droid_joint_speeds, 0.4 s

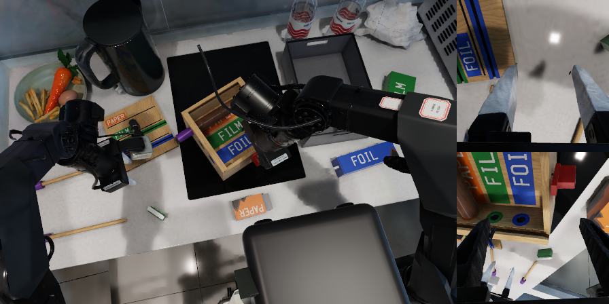R joints 42 114 -101 50 -8 114, 336 -59 151, 16 22 -96, -95 -25 -21, 72. L joints -11 115 -88 46 -10 73, 370 226 75, -3 -21 -98, -99 -11 5, 43. Camera 162 40 743, 29 -7 -96, -24 -97 0

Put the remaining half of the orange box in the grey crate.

[0.25, -0.03, 0.35, -0.02, -0.09, 0.56, 0.29, 0.50, -0.04, 0.26, -0.04, -0.30, 0.55, 0.56]
